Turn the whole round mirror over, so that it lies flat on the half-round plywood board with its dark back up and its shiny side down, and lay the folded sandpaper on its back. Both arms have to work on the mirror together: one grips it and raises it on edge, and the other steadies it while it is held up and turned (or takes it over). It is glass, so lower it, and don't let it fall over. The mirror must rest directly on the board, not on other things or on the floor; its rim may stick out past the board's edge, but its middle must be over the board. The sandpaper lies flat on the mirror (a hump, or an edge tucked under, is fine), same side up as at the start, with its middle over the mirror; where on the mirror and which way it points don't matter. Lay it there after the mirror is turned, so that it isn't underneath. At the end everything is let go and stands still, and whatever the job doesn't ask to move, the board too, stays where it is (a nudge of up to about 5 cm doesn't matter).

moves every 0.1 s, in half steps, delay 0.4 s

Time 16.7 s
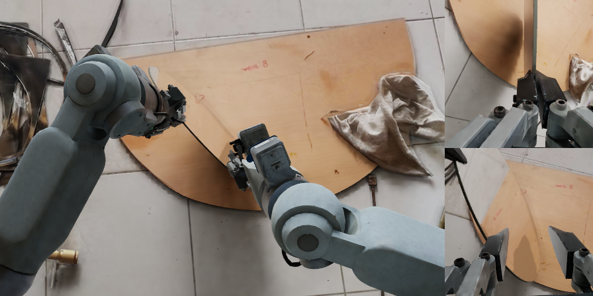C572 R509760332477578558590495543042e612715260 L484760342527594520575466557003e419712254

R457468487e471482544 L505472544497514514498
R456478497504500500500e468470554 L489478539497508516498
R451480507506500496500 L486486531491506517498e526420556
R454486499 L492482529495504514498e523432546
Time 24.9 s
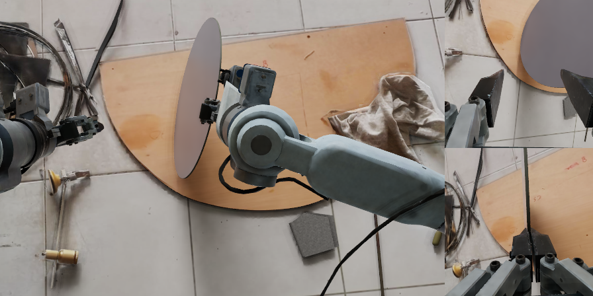C572 R496763352476584549594532491003e599702282 L445747331530586540590460518055e380664224

R513512487495512510498 L485526457
R519516481497514514498 L497512482
R530524474496522524498 L508498501
R538534467496526528498 L504498500
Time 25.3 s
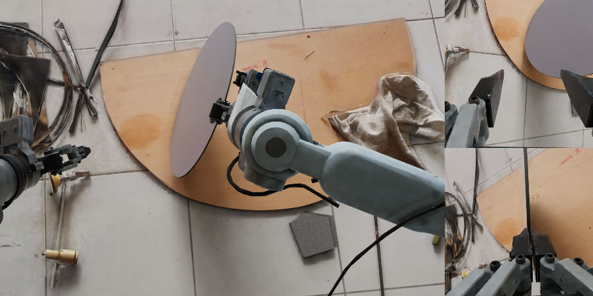C572 R500765352474583550590539481003e603704278 L439752323533583545590458513055e378657214

R537536463498526530498 L504498500
R535540458500524532498 L504498500
R535544456500522532498
R533546458502520532498
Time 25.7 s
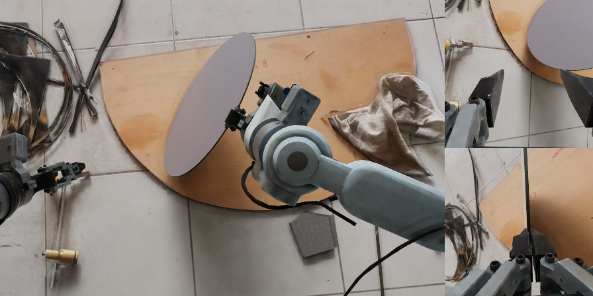C572 R505768349471580552580550468003e609708270 L438754319533583545590457512055e378655210

R533548458502518534498
R533550460502518534498e527522398
R535552466502518534498e517522401
R536556471508510529498
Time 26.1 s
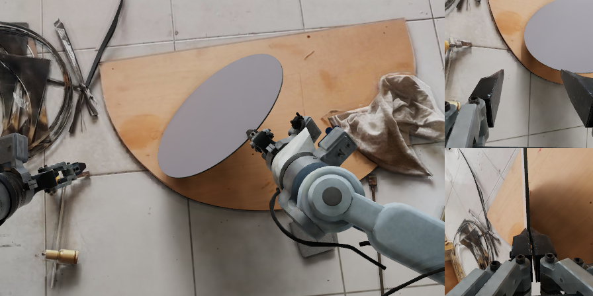C572 R513776343463572559560567456003e619714253 L438754319534583545590457512055e378655210

R538562473517500521498
R534558474515498515497
R530564472506500506497
R526570472
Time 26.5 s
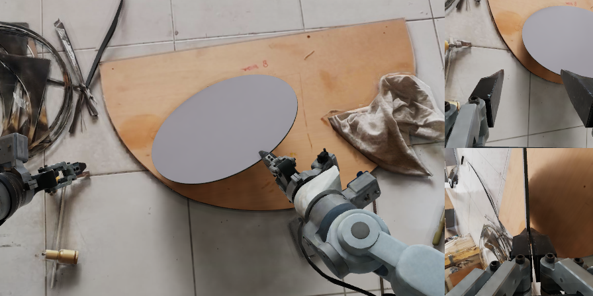C572 R519785336454560566537580453003e624717235 L438754319534583545590457512055e378655210

R518568473
R520582467e480518476
R518586467e476522476
R516574469
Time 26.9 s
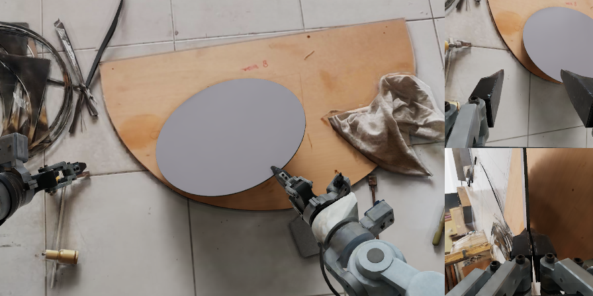C572 R524795332448549570529587461003e625718226 L438754319534583545590457512055e378655210

R516574475496500500495
R516580477496500500494
R514568477494500498494
R509558483492500495506
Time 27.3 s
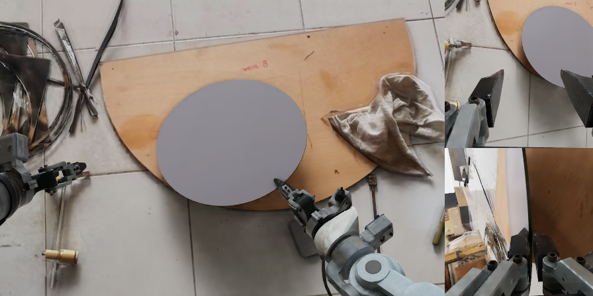C572 R527808329448548571529587461006e621722223 L438754319534583545590457512055e378655210

R507558484490500493505
R503542486492500495500
R498524494496500500509
R498522496498500500509
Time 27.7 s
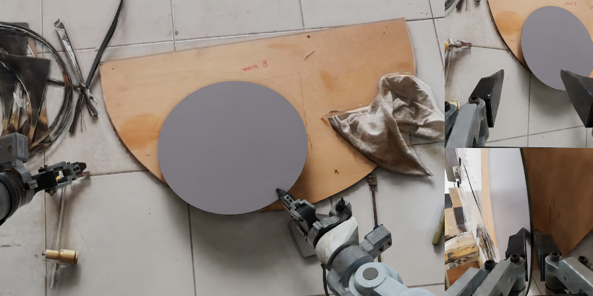C572 R529819327449550570530587460010e617725223 L438754319534583545590457512055e378655210

R503518488500500500506e489508487
R507510480e499502482
R514508475
R512506477
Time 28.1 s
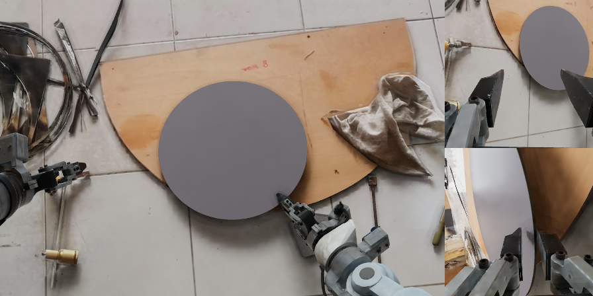C572 R530826326450554568532584457018e615726224 L438754319534583545590457512055e378655210

R509502481
R509504481
R512506479
R510506477
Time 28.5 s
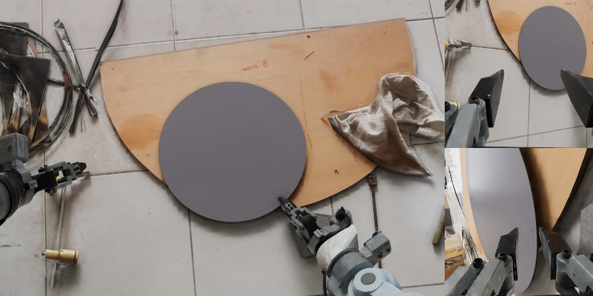C572 R531828323450553568533585458022e614727222 L438754319534583545590457512055e378655210

R510506477
R507506482
R505506488
R503504490
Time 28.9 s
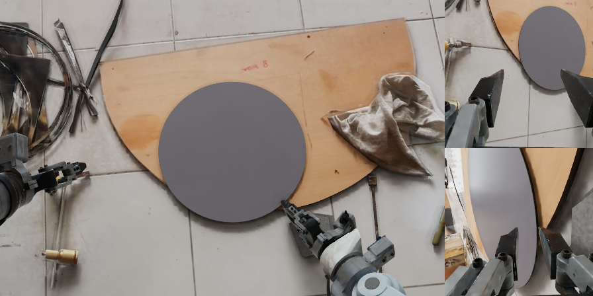C572 R533828321450553569532585458022e616726220 L438754319534583545590457512055e378655210

R503504490
R503506490
R503506490
R503506492
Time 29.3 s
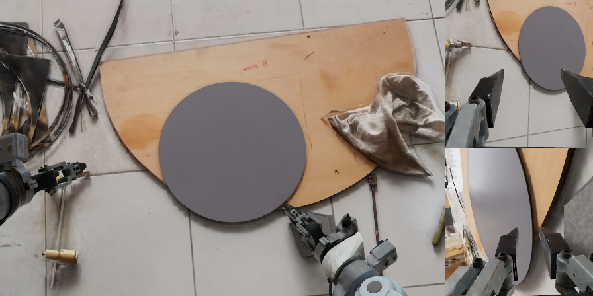C572 R534827320450553569532585458022e616725219 L438754319534583545590457512055e378655210

R502504494
R500502496
R500502496
hold
hold
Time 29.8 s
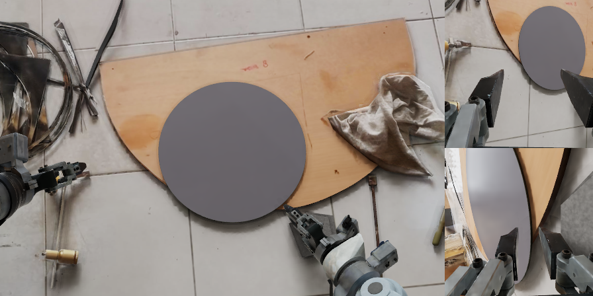C572 R534828319450553568532585457022e617725219 L438754319534583545590457512055e378655210

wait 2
R504488494497490490500
R507474486495478480500
R509460493498474476500
R503462492496474478500
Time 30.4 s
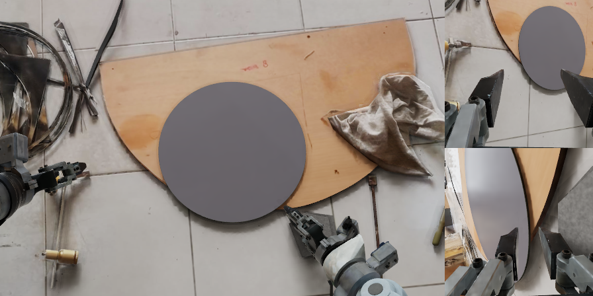C572 R534828319450554568532584457022e618724219 L438754319534583545590457512055e378655210

R503468486496474478512
R507470488498474476512
R509476485496474476528
R509478487496474476521
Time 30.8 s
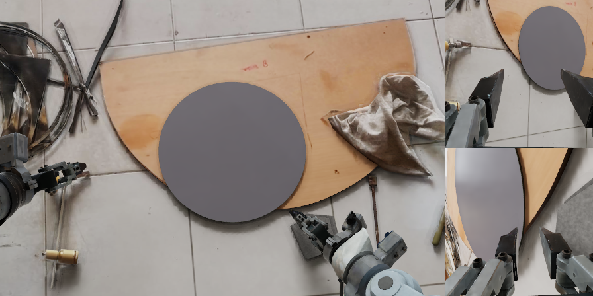C572 R537825315450564558550576459022e625719222 L438754319534583545590457512055e378655210

R511484487496474476535
R511486487496474478525
R513490487496474476534
R517494487496474476522e505492516
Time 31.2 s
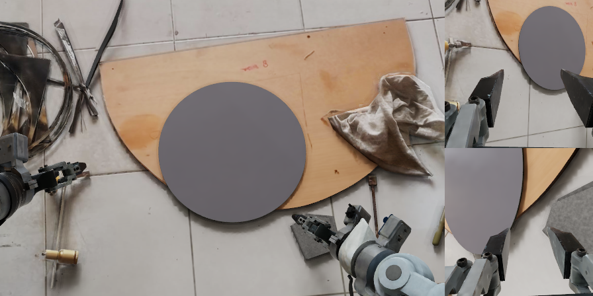C572 R540822311453575546570563468044e632712228 L438754319534583545590457512055e378655210

R513496487496474476522e499496516
R515498491498476476512
R511500493498474476507
R509504489496474476500
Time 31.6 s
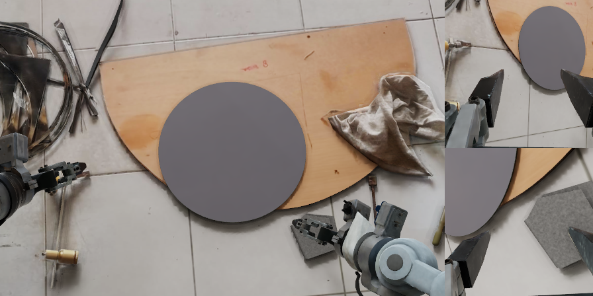C572 R544821307461585535586548480084e635708233 L438754319534583545590457512055e378655210

R507506492496474476500
R506508496496474478500
R502504500497486488500
R506506502499488486500
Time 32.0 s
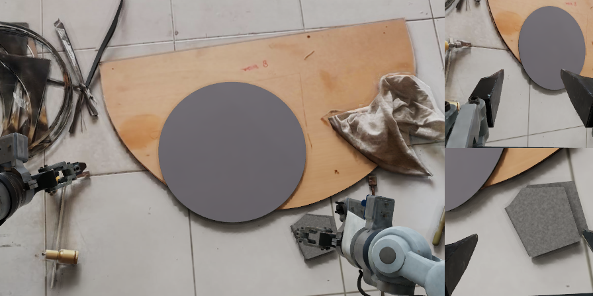C572 R548822304472593525595530496101e634708237 L438754319534583545590457512055e378655210

R506510498497482482500
R500508500497484484500e483498541
R504510504497484484500e483494547
R506512504497482482500
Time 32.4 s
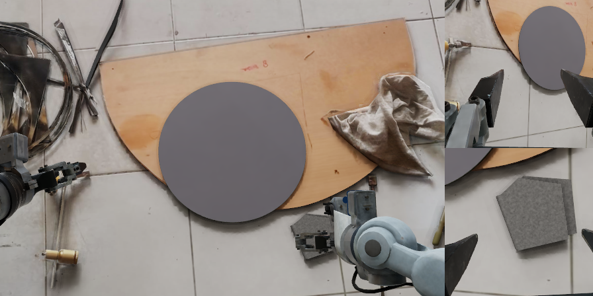C572 R550823302482597519598517509101e631709243 L438754319534583545590457512055e378655210

R502512504497484484500
R500506506499492492500
R502502506e497492520
R502500506e501490516
